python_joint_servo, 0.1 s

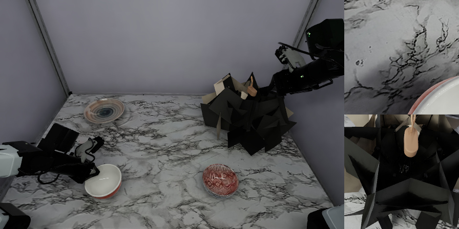R joints 10 79 90 -60 -2 -4, 350 -338 310, 64 14 -75, 24 -97 2, 56. L joints -27 63 24 -20 12 1, 211 254 52, 37 -41 -84, -55 -82 16, 9. Camera -184 -2 647, 76 -1 -65, 0 -100 1
right.servo_j([0.169, 1.377, 1.565, -1.055, -0.038, -0.076])
right.gripper.move(0.056)
left.servo_j([-0.471, 1.103, 0.424, -0.353, 0.205, 0.018])
left.gripper.move(0.009)

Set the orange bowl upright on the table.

right.gripper.move(0.057)
left.servo_j([-0.473, 1.092, 0.408, -0.339, 0.216, 0.015])
left.gripper.move(0.000)
